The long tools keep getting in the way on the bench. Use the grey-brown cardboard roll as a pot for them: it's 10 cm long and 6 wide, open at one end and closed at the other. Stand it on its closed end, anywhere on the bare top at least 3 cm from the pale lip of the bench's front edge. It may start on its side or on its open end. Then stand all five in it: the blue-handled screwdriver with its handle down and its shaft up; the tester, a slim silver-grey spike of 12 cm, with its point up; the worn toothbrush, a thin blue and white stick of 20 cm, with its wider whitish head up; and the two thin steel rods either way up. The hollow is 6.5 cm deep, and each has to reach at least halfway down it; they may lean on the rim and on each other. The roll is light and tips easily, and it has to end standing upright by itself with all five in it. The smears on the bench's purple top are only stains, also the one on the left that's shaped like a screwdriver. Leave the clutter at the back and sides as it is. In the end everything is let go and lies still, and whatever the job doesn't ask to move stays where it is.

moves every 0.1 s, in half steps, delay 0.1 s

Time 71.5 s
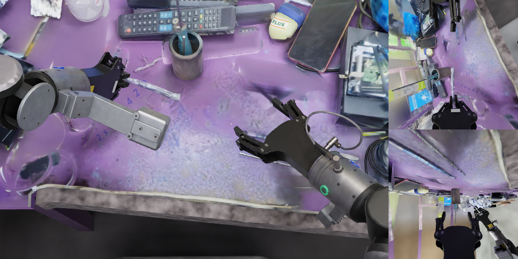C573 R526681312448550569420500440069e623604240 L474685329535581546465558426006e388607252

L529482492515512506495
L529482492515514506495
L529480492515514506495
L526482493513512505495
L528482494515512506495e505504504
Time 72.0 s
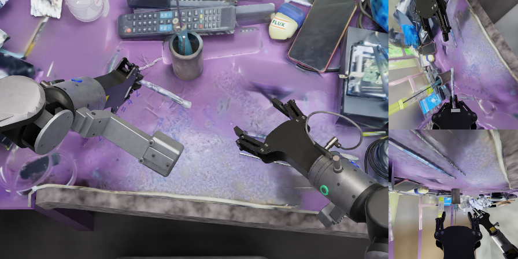C573 R526681312448550569420500440069e623604240 L479682328535578552454563437006e389607253

L528480494516514509495e506504507
L531484487514514508495
L528486490513512505495
L527486492512512507495
L528482494516512509495
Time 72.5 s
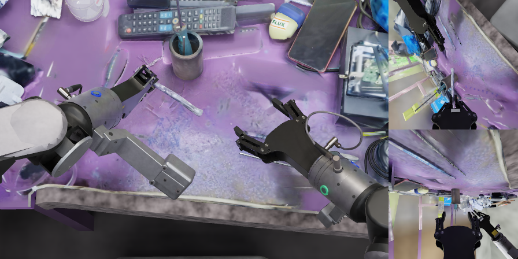C573 R526681312448550569420500440069e623604240 L486679326536573558442566452006e391607256

L531480493516514509495
L525486493512512507495
L524484495514510508495
L526484493515512510495
L532482491515514510495
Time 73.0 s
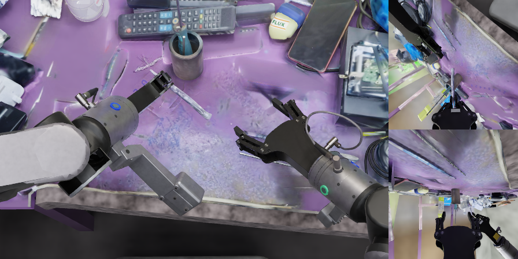C573 R526681312448550569420500440069e623604240 L492676324536568564432566467006e394606259

L524486495512510507495
L524486495513510510495
L526484495516512513495
L532482491518514514495
L519488495510508506495
